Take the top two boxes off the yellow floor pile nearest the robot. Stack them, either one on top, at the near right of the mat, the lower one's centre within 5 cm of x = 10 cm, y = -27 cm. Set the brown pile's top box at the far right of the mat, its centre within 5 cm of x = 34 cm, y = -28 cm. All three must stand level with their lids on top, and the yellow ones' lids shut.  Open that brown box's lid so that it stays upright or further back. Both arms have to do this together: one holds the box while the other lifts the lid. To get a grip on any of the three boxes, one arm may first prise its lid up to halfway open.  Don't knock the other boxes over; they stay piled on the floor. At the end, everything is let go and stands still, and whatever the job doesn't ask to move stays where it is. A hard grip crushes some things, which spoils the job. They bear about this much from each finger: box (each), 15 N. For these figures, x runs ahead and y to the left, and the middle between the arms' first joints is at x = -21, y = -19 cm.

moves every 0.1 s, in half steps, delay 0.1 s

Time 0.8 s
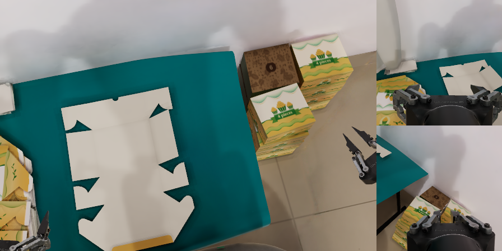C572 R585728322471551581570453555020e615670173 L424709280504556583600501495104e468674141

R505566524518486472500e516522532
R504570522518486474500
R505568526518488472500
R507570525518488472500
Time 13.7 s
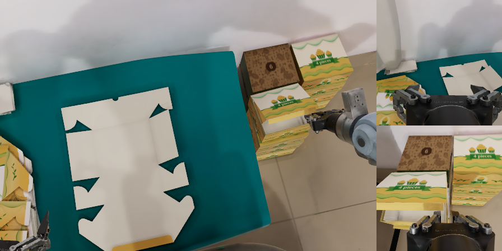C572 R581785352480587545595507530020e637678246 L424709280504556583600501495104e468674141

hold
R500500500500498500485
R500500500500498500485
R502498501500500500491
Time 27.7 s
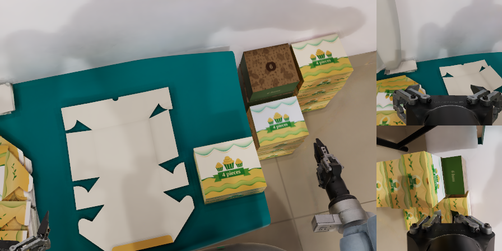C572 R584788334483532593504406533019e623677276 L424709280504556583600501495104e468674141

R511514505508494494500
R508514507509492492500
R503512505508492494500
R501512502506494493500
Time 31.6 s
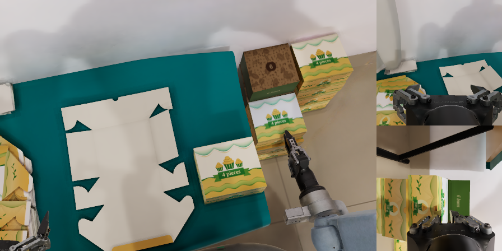C572 R566794342477525594494403524019e616689265 L424709280504556583600501495104e468674141

R497468510
R495466511
R497466512
R496464513
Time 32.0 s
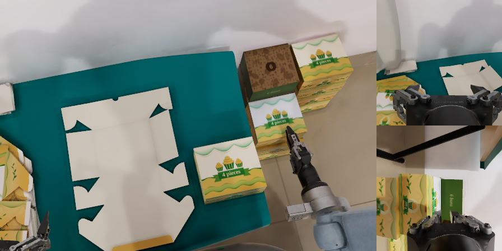C572 R566789344477525594494403524019e620686267 L424709280504556583600501495104e468674141

R496464515
R492464521
R491464523e522480502
R494476513e515488498
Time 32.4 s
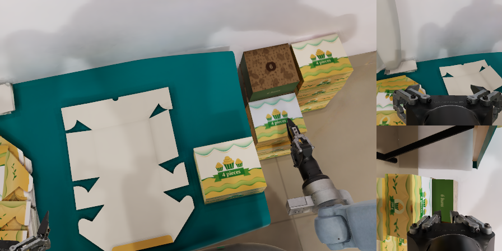C572 R565782347476525594493403524019e624681269 L424709280504556583600501495104e468674141

R503490505
hold
hold
hold
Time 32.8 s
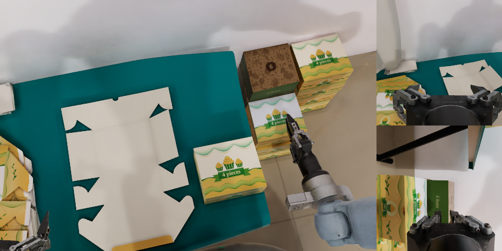C572 R565780348477525594494403524019e625681269 L424709280504556583600501495104e468674141

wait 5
R503520482
R508538467
R509556453
R511560453
R511550463
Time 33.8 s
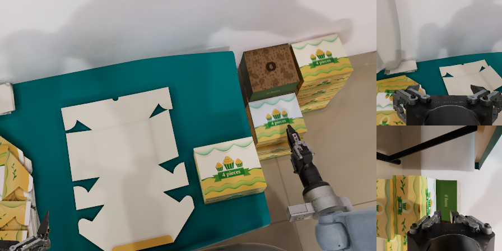C572 R566787342476524594494403524019e622685266 L424709280504556583600501495104e468674141

R507554481
R505554497e456542471
R502540501e465532475
R507520510501504498500
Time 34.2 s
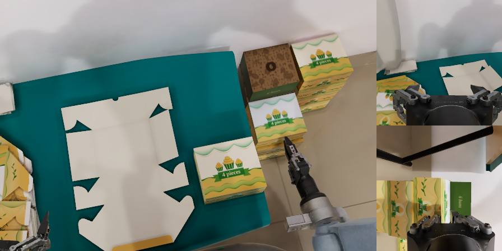C572 R566797338476525594494403524019e615692261 L424709280504556583600501495104e468674141

R501508519
R492502521
R494496519
R498494514
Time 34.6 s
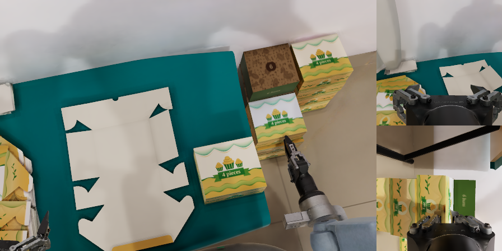C572 R567799340477525594494403524019e613693260 L424709280504556583600501495104e468674141

R497492510
R500490508
R500490506
R498492506
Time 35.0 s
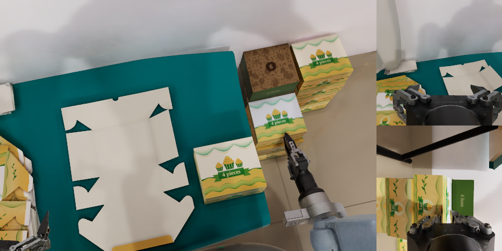C572 R566797341477525594494403524019e614692261 L424709280504556583600501495104e468674141

R498492506
R498492508
R498492506
R499490504
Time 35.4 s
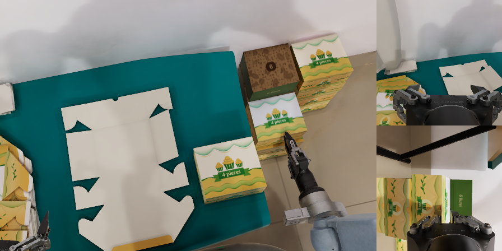C572 R566796342477525594494403524019e615692262 L424709280504556583600501495104e468674141

R499490504
R498494506
R496498507
R498490508
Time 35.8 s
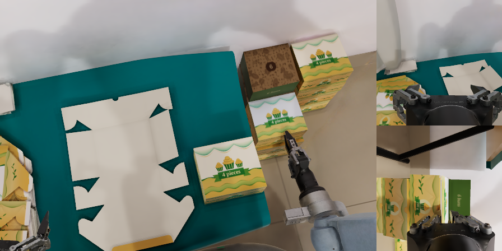C572 R566795342477525594494403524019e616691262 L424709280504556583600501495104e468674141

R498480508
R498484508
R496494505
R495498503
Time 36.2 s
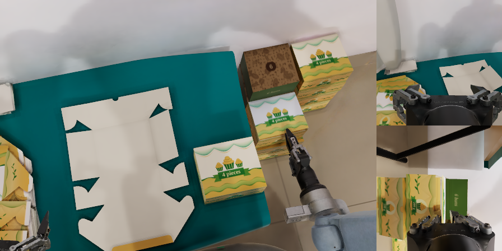C572 R566793343477525594494403524019e618689263 L424709280504556583600501495104e468674141

R497498503
R497498503
R497498503
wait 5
R499488502
R498476506
R499468510
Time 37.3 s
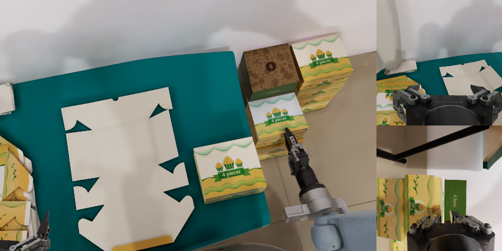C572 R566791343477525594494403524019e618688263 L424709280504556583600501495104e468674141

R497466510
R497466512
R496466513
R496466515
